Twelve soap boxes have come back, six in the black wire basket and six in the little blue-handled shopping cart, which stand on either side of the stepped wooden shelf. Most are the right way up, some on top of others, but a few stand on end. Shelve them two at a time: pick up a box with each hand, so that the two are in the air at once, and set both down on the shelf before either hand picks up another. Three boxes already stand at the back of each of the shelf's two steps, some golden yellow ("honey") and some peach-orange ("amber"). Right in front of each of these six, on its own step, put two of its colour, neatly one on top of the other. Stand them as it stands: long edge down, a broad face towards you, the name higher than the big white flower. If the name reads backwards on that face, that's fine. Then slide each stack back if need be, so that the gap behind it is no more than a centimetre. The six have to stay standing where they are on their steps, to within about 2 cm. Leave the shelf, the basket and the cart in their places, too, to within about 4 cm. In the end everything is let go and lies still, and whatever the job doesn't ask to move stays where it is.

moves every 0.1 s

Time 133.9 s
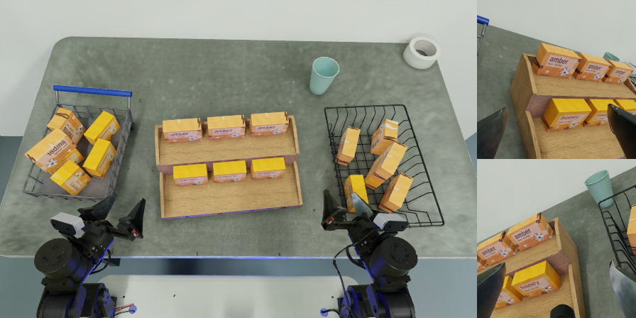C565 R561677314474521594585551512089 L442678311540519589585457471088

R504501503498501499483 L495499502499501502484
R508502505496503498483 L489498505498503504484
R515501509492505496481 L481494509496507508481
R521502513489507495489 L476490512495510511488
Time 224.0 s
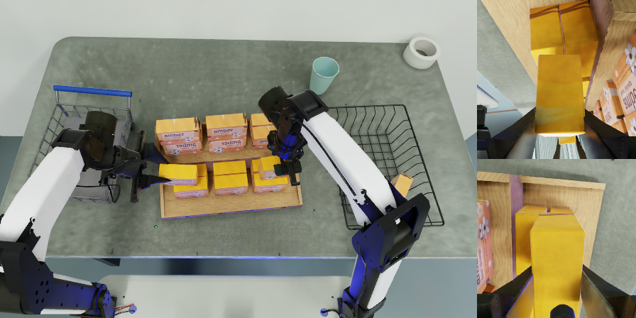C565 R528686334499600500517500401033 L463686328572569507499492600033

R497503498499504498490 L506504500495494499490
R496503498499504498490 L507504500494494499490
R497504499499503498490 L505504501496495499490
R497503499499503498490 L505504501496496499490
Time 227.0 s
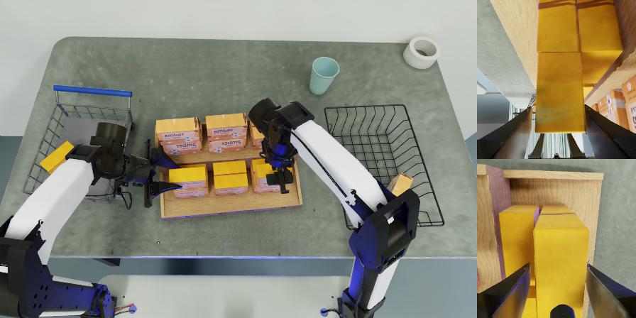C565 R525693332502600499511499401045 L468691327577563509489500599045

R499498501 L499503500
R500498501 L499503500
R500496501 L499494500
R499494501 L499486500
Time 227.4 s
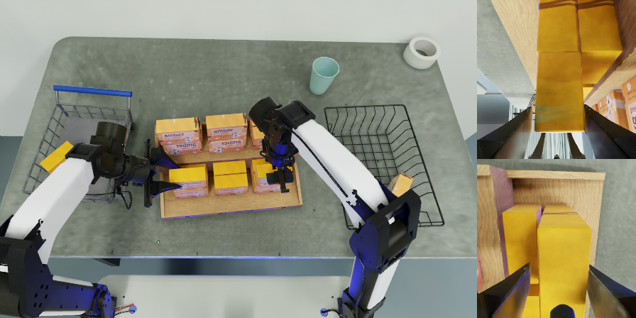C565 R525692333501600500511500401045 L468690327577563508489500599045

R500489500 L496480499502504501500
R500486499 L492479498504509502500
R503486498500498498500 L485486496506514503500
R505487498500497497500 L482493493506518504500
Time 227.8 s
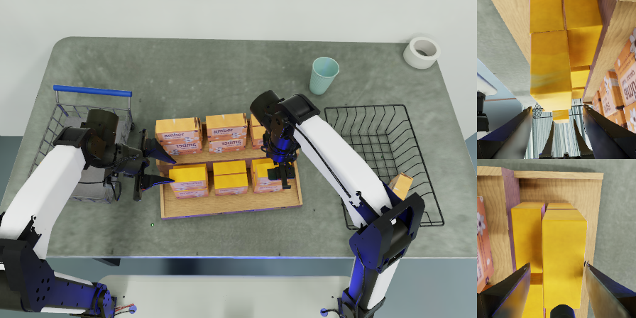C565 R525686333501600502511501401045 L464683328576565504501494600045

R512489498501494495506 L480498493507520505507
R517490498502492493506 L479500493508521505507
R524492498503491492500 L477503494509521505500
R528494498504491492500 L477505494509521505500
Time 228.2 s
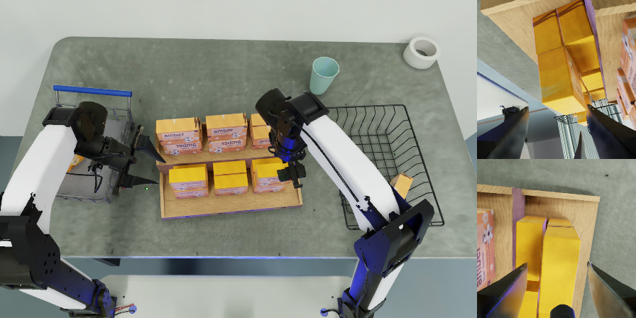C565 R532682332508600505520504402050 L456683327571570492526484595051

R531497498504490492500 L478507495509521505500
R531499499504490492500 L478507495509521505500
R531502500504490492500 L477507496509521505500
R531504500504490492500 L477507496508521505500
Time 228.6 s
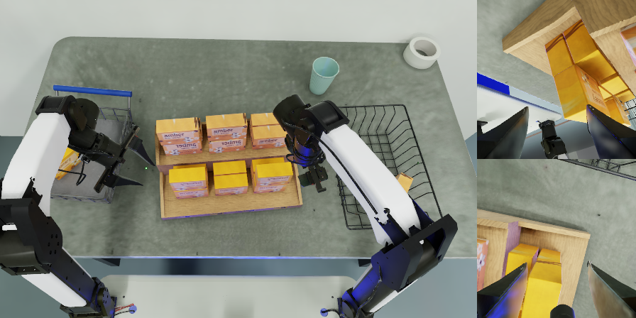C565 R544682331516598511531505405050 L448685327563576484550476584051

R531505500505490492500 L477508496508521505500
R532506500505490493500 L477508496508520505500
R532506501505490493500 L476507497508520505500
R532507501505490492500 L476507498508521505500
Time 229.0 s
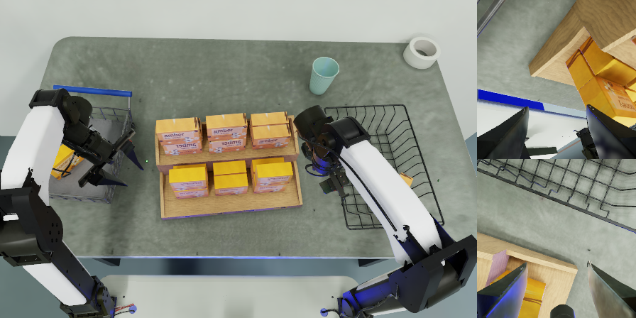C565 R556685330523596518541507409050 L440688327553582478570472566051

R531507501505489492500 L475507499508521504500
R532507501505489492500 L475506499508521504500
R532507502505490493500 L474505500508521504500
R531507502506490492500 L474504501508521505500
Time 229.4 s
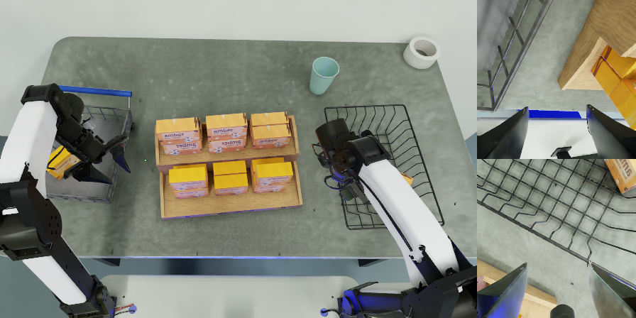C565 R568688328529592525552507415050 L431690327542587475586471543051

R531507502506489492500 L474505502508520505500
R531506502505489492500 L474505502508520504500
R531506502505490492500 L472504505508521504500
R531507502505490492500 L472503507508521504500
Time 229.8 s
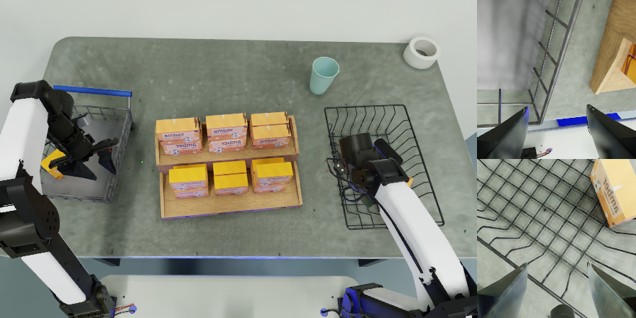C565 R580692327533588533562506422050 L421692329531592476595473517051

R531506503506489492500 L472502508508521505500
R531505503506489492500 L471502508508520504500
R530505503506489493500 L470501509508520504500
R529506503505489493500 L470500510508521504500
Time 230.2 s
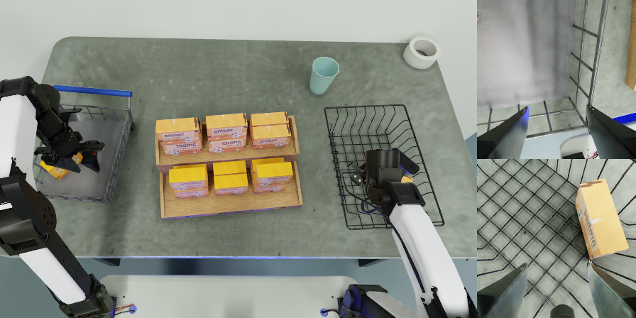C565 R593696325537583541570504429050 L410692332519596480597479491051

R528506504505488493500 L471499511509521504500
R527505505506488493500 L470498512509521504500
R525504505506489494500 L470499512508521504500
R522502505506490494500 L470500512508520504500
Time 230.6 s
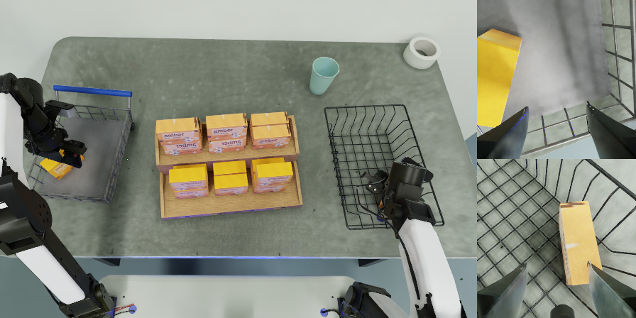C565 R604699324538579548577501437050 L398691336509599487593487465051

R513499506504492496500 L482501508505514503500
R509498506504494497500 L484501508505512502500
R509499505504495497500 L485501508505512502500
R509500504503495497500 L483501508505511502500
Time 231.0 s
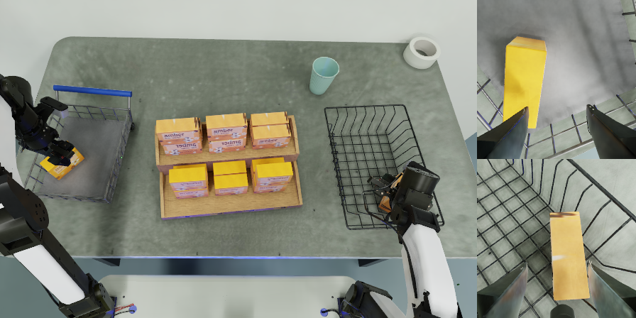C565 R609700324538576552581500441050 L392691339504600493587493451051

R506499505503496498500 L488501506503508501500
R504499505503496498500 L491502505502507501500
R504499504503496499500 L492502505502507501500
R504498504503497499500 L492502505502506501500
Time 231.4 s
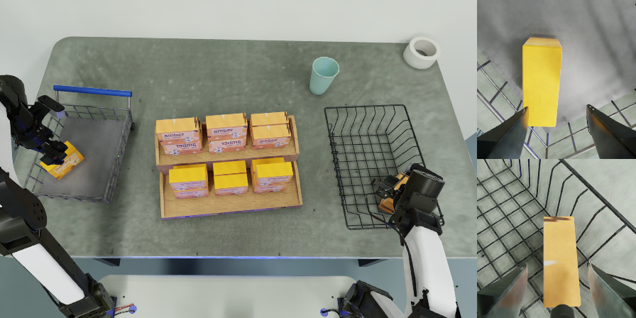C565 R611701324538575554582499443050 L388691340501600495582497443051

R503498504503497499500 L493501504502505500500
R503499504502497499500 L494501503502504500500
R503499504502497498500 L494501504502505500500
R503498504503497498500 L494502504502505500500
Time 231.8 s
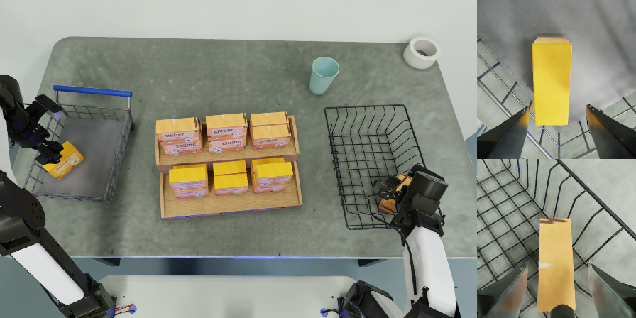C565 R613701324538574555583498444050 L385691341500600498579499439051

R502498504503498499500 L496502503502504500500
R501497505503498499500 L498502502
R500497504
R500497504
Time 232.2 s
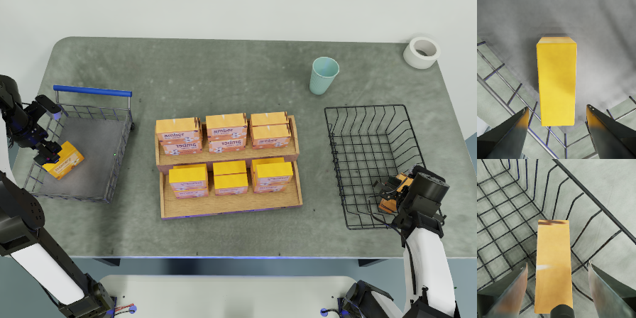C565 R613702324539574556583498445050 L384692342499600499578500437051

R499497504
R499497504
R499498503
R499498502
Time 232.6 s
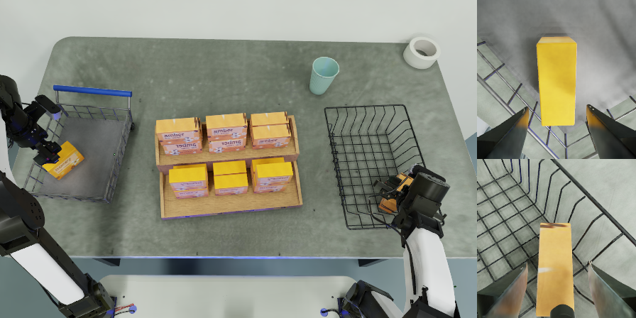C565 R613701325538573557584499445050 L384692342499600499577500437051

hold
hold
hold
R501503502 L500503500
R503507505 L500507500
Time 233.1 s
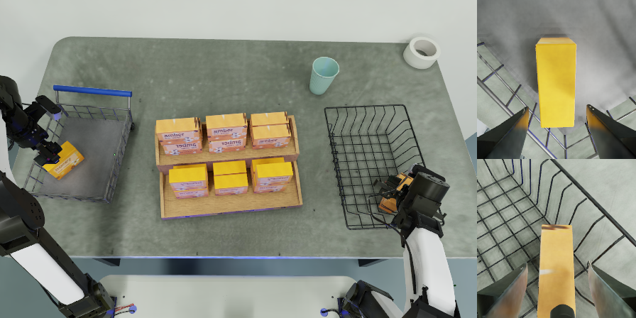C565 R613701326538572558584499446050 L385693342500600499577499437051

R505515509 L499513501500499499500
R507520511 L499518502
R507519511 L499518502
R507515510 L499516502
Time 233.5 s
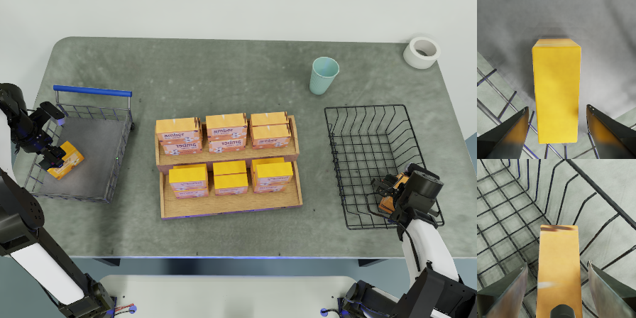C565 R615709330538573557584499446050 L384699342501600499578499437051

R506511507 L499512502
R505509505 L500510501
R503506504 L500507501
R502506502 L500505501
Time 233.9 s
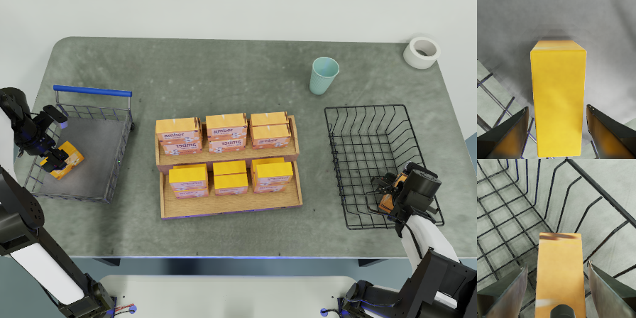C565 R617711332538572558584499446050 L384702342501600499578499437051

R501506499499500501469 L500503501500499500468
R501504498499500501469 L500502500500499500468
R500503498499500501481 L500502500500499500481
R501502498499501500486 L501502500500499500486
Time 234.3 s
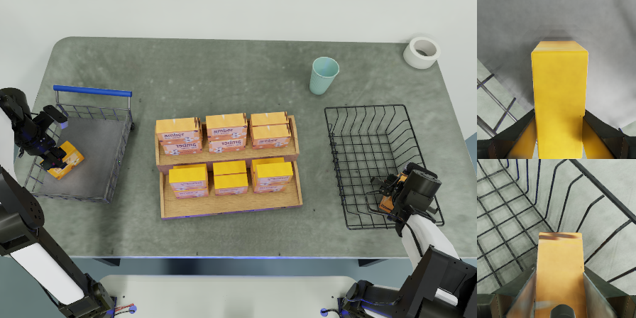C565 R617712332537572559585499447033 L384702342500600500578500437033

R501503498499501500486 L501502499499499500487
R500503498499501501486 L501501500499500500487
R500497498 L501496499
R500492498 L501491500
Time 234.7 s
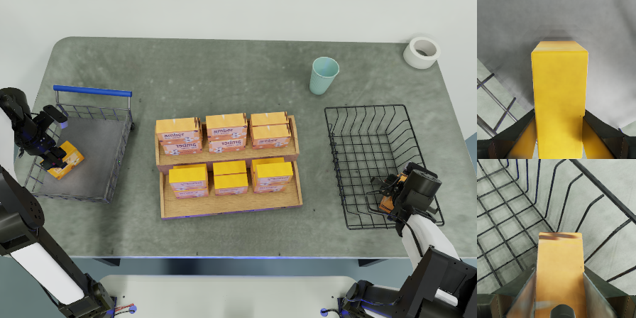C565 R616711332537573558585499447033 L384702342501600499578499437033

R500483499 L501481500
R501473502 L500474500
R502479503 L500482499
R501491501 L500492498
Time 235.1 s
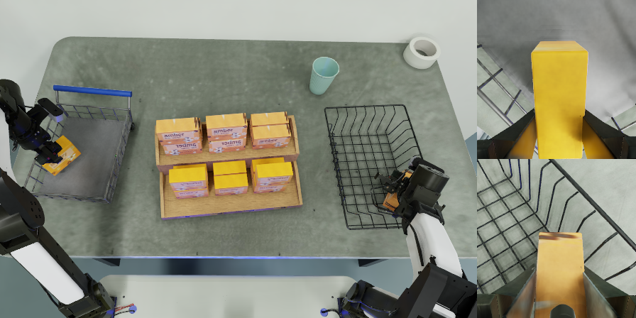C565 R616705332537573557585499447033 L384696342501600499578499437033

R501497500 L500497498
R501496502 L500497500
R502495502 L499497500
R501495503 L499497500
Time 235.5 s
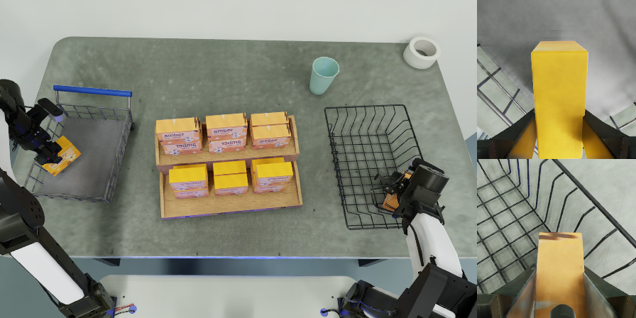C565 R616706331537574557584499446033 L384696342501600499578499437033

R501495502 L499498500
R501496502
R501498502
hold
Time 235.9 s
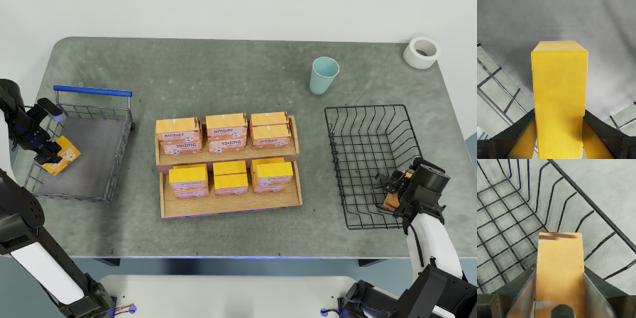C565 R617705332537573557584499446033 L384695342501600499578499437033

hold
hold
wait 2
R496498501500497499490 L504497498
R492496502500494499490 L508495496501501500490
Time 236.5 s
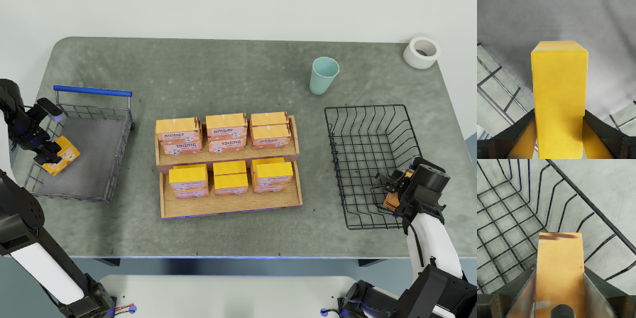C565 R616704332537572558585499447033 L385695342500600499578499437033

R483491504500488499490 L517491491501503500490
R476490505499484500490 L523489489500505500490
R472488507499481499490 L528486486501506500490
R471488506499481499490 L530486483500506500490
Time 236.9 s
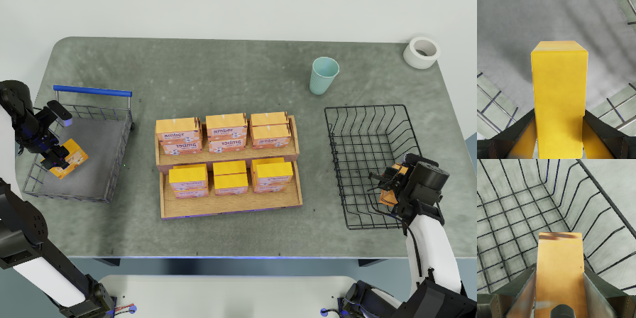C565 R608699335526572565593499464033 L394690337500600500574500432033

R477492504499485499490 L523488487500504500490
R478492504499485500490 L523490487500505500490
R475490504499483499490 L527490485500505500490
R477491504500485500490 L525490487500505500490
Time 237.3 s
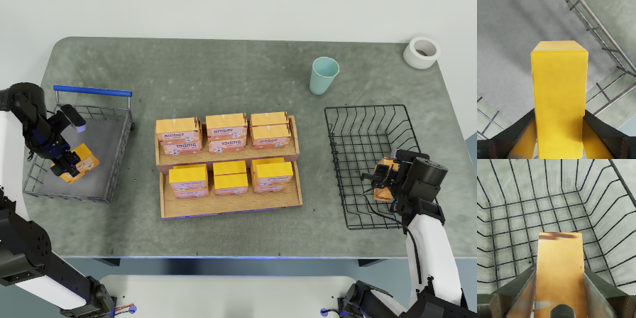C565 R601696337515571568598498480033 L402686332500600501569501428033

R477491504500484500490 L526492486500505500490
R475491504499483499490 L528494483501505500490
R477491504500485499490 L525494486501505500490
R476491504500484500490 L525496486500504500490
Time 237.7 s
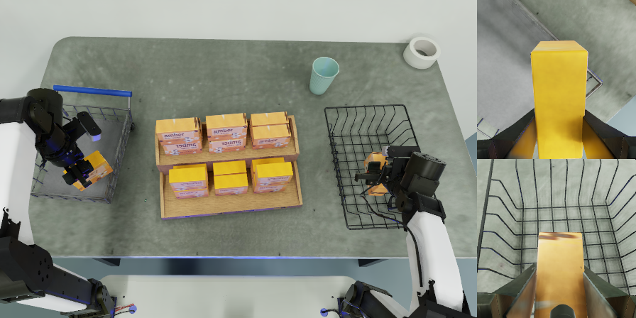C565 R593692339502571571600497500033 L413682326499600501563501423033

R474490504500483500490 L529498484500505500490
R477491503500485500490 L526498485501504500490
R477492503499484499490 L525499485501504500490
R474491504499482499490 L528500484501505501490
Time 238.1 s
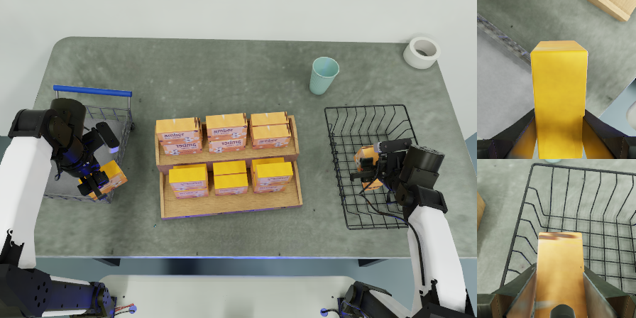C565 R585687342489570570598496519033 L424682320499600502558502418033

R476492503499484500490 L525500487501505500490
R476493502499484500490 L525501487501504500490
R474492503499483500490 L529502485501504501490
R476492502500485500490 L526501488501504500490
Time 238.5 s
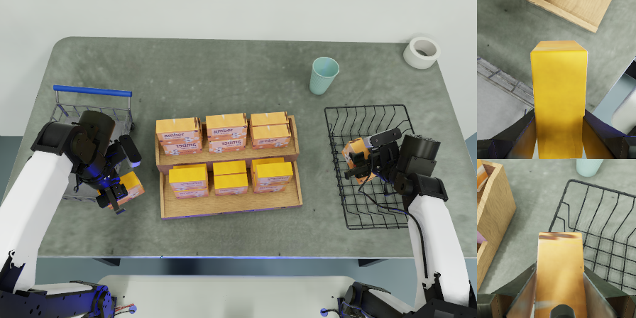C565 R577683344477570567593495537033 L434682314499600502551503414033

R476492502500484500490 L526501489501504500490
R473491502499482500490 L530502488501504501490
R476493501499484501490 L527501490501504500490
R476493501499484501490 L527502492502503500490
